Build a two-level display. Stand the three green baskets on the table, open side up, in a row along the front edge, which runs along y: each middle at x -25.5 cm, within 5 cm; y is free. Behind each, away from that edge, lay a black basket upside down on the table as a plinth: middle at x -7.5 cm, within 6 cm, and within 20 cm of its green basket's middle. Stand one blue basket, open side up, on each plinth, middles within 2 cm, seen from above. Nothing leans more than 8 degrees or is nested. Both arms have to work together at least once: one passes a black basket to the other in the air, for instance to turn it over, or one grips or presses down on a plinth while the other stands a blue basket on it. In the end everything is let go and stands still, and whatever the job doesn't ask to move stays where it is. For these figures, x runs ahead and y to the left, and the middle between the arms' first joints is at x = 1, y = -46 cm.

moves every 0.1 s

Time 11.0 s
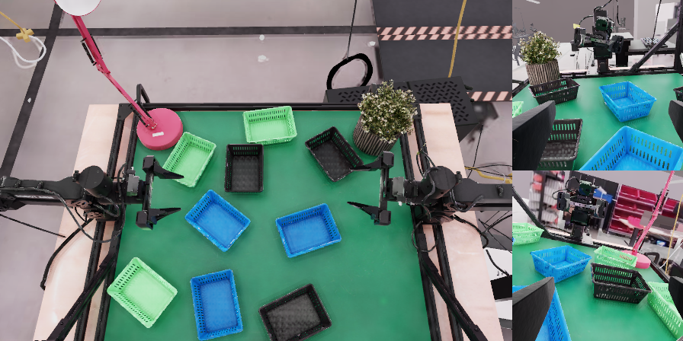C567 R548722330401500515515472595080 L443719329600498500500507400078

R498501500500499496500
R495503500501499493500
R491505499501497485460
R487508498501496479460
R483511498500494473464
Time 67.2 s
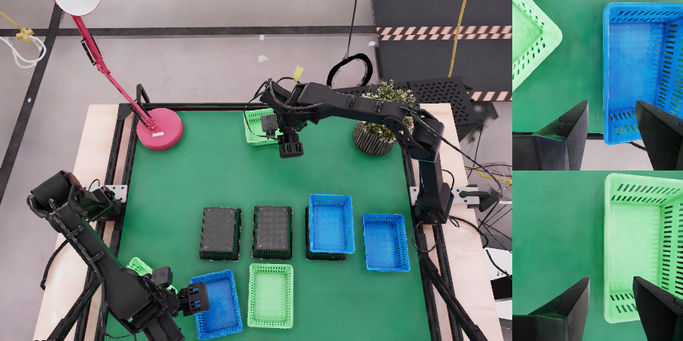C567 R510741379472593522484473595030 L445738259521597508596478518032

L500501497
hold
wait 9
R498505501 L502505500
R496510502 L503510500
R493521505 L506521500
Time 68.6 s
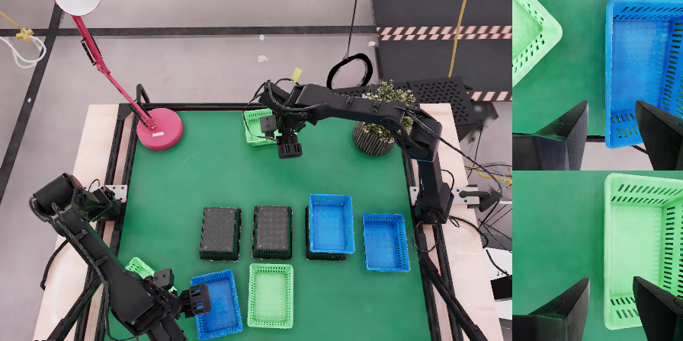C567 R508744380471593522484473595030 L446741259521598508596478519032

R490529507 L508530501
R489533507 L509534501
R489534508 L509535501
R491526506500500500496 L506528501500500500492
R493519505 L505518500500500499492
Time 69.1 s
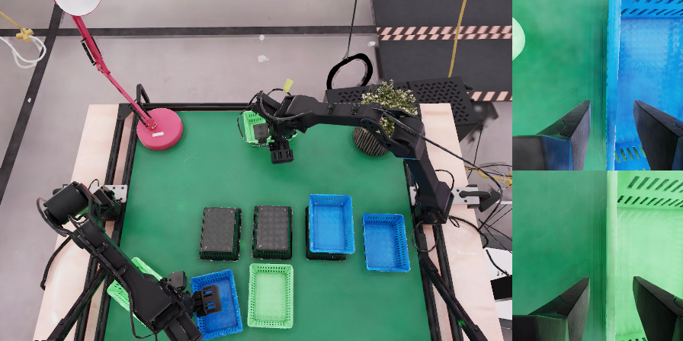C567 R504759383472593522484473595029 L450756260521598508596478519027

R498510502500500500471 L502509500500500500470
R498503501500500500472 L500504500500500500474
R499500500500499500484 L500500500500500500487
R500498500 L500498499
R502491498 L500491502
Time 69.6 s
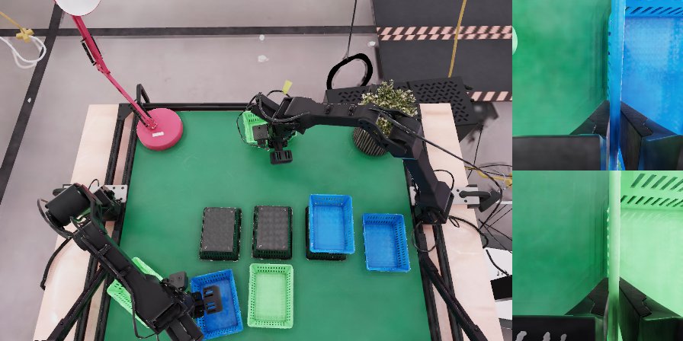C567 R503761383472593522483473595003 L450757260521598508596478519003

R502483497 L499483504
R505472488500496500498 L499472515500503500498
R510467478500492500498 L499466525501505500498
R516466463500487500498 L499467542501507500498
R520468453500484500498 L498470553500508499498
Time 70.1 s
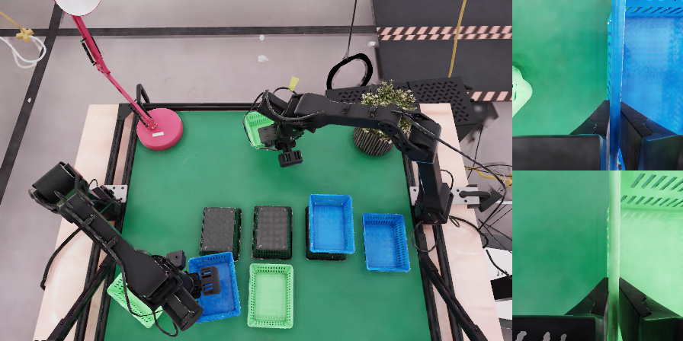C567 R508746372469593518471473592003 L450743273521598507597478513003

R524472445500481499498 L498477561501509500497
R525475443500480499498 L499480563501509500497
R526478441500480500498 L498487562501509500498
R525479441500480500498 L498492561501509500498
R525482440500479500498 L498501548501508500497
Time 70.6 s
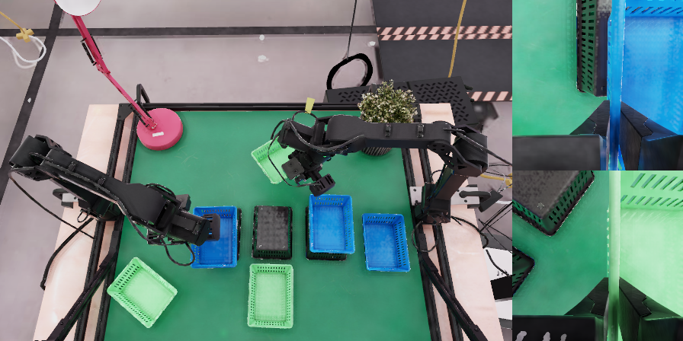C567 R520733344465594506441473576003 L450735304522598504598478498003

R526484440500479500498 L499507537500506500497
R526486439500479500498 L499509520500504500498
R527487438500479500498 L501509509
R528490438500479500498 L500505502
R528493438500479499498
